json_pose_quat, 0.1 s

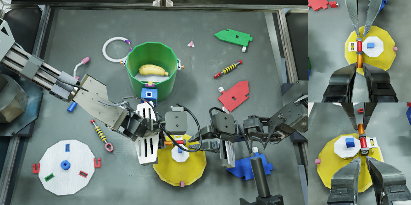R -123 -86 74, -2 86 -50, 100 2 0, 8. L -126 -8 85, 5 -47 -88, -100 -8 -1, 11. Camera -374 3 836, 44 2 -90, 3 -100 -1
{"right": {"position": [-0.123, -0.086, 0.074], "rotation": [0.356, -0.604, -0.621, -0.350], "gripper": 0.008}, "left": {"position": [-0.126, -0.008, 0.085], "rotation": [0.161, 0.713, -0.657, 0.185], "gripper": 0.011}}

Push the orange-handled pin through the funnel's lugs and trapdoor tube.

{"right": {"position": [-0.122, -0.086, 0.075], "rotation": [0.357, -0.605, -0.620, -0.350]}, "left": {"position": [-0.125, -0.013, 0.085], "rotation": [0.161, 0.711, -0.658, 0.186], "gripper": 0.000}}
